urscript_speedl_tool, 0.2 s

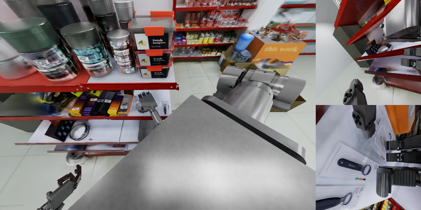R -118 660 484, -20 93 31, -5 30 -95, 42, tips -59 -65 137, -68 -113 134, -45 -132 134, -6 -90 64. L -653 833 -17, -92 28 28, 35 22 91, 129, tips -62 47 147, -94 191 126, -74 219 119, -11 105 32. Base. Head -45 55. Camera 1014, -1 81 58, 100 2 0

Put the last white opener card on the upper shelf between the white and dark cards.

speedl(in_tool([0.010, 0.022, 0.041, -0.06, 0.02, 0.05]), a=5) # right
rq_move(163) # right
set_thumb([0.001, 0.014, 0.010]) # right
set_index([0.000, 0.000, 0.000]) # right
set_middle([0.000, 0.000, 0.000]) # right
set_ring([0.000, 0.000, 0.000]) # right
speedl(in_tool([0.000, 0.000, 0.000, 0.00, 0.00, 0.00]), a=5) # left
rq_move(0) # left
set_thumb([0.000, 0.000, 0.000]) # left
set_index([0.000, 0.000, 0.000]) # left
set_middle([0.000, 0.000, 0.000]) # left
set_ring([0.000, 0.000, 0.000]) # left
set_base([0.000, 0.000, 0.00])
set_head([0.00, 0.00])
